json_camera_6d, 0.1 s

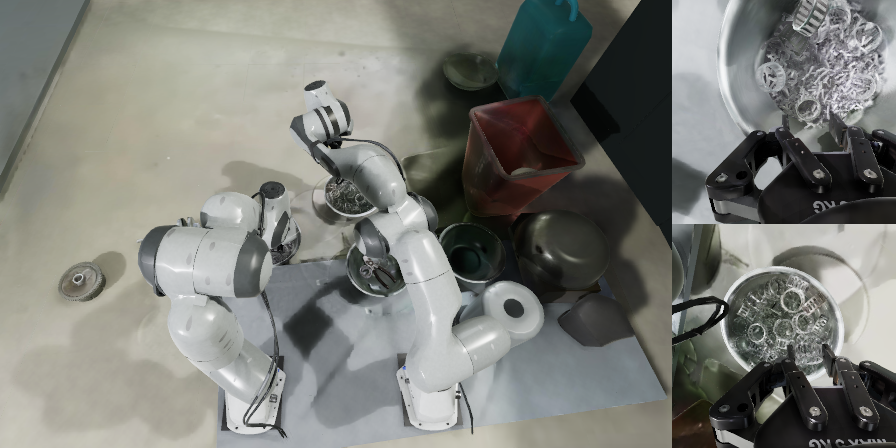R 11 -205 1346, 21 61 77, -58 -55 60, 36. L -190 73 1288, -5 48 87, 15 -86 49, 50. Camera 1217, 0 -50 -87
{"right": {"position": [0.011, -0.205, 1.346], "rotation": [-0.784, 0.574, -0.236, -0.583, -0.549, 0.599], "gripper": 0.036}, "left": {"position": [-0.190, 0.073, 1.288], "rotation": [-0.987, -0.157, 0.026, 0.149, -0.861, 0.486], "gripper": 0.050}}

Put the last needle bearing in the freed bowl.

{"right": {"position": [0.011, -0.205, 1.346], "rotation": [-0.784, 0.573, -0.237, -0.583, -0.550, 0.598], "gripper": 0.000}, "left": {"position": [-0.190, 0.072, 1.293], "rotation": [-0.987, -0.160, 0.020, 0.150, -0.861, 0.486], "gripper": 0.050}}
